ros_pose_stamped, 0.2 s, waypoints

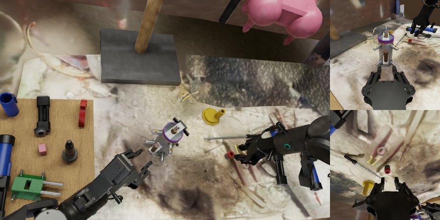R 344 -244 67, 16 21 -96, -78 62 1, 29. L 334 42 67, 57 -79 -25, -81 -58 -1, 32. Camera 154 193 707, 43 -30 -85, -11 -95 28
right_pose: {position: {x: 0.3440, y: -0.2442, z: 0.0670}, orientation: {x: -0.429, y: 0.893, z: 0.060, w: 0.119}}
right_gripper: {position: 0.0286}
left_pose: {position: {x: 0.3344, y: 0.0416, z: 0.0674}, orientation: {x: 0.701, y: -0.366, z: 0.547, w: 0.275}}
left_gripper: {position: 0.0316}

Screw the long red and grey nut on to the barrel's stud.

right_pose: {position: {x: 0.3440, y: -0.2440, z: 0.0670}, orientation: {x: -0.429, y: 0.893, z: 0.060, w: 0.119}}
right_gripper: {position: 0.0295}
left_pose: {position: {x: 0.3429, y: 0.0320, z: 0.0654}, orientation: {x: 0.701, y: -0.366, z: 0.544, w: 0.280}}
left_gripper: {position: 0.0317}
